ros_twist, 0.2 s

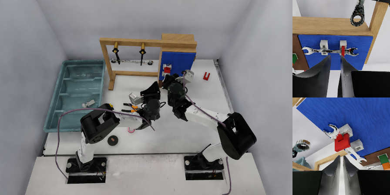R 406 -128 242, 100 -7 -4, -8 -82 -57, 6. L 370 -58 214, 99 12 0, -1 3 100, 20. Camera -167 10 942, 53 -2 -85, -2 -100 1

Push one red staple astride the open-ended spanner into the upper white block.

right_twist: {linear: {x: 0.008, y: 0.001, z: -0.026}, angular: {x: 0.19, y: -0.11, z: -0.09}}
right_gripper: {position: 0.006}
left_twist: {linear: {x: 0.000, y: 0.000, z: 0.000}, angular: {x: 0.00, y: 0.00, z: 0.00}}
left_gripper: {position: 0.019}
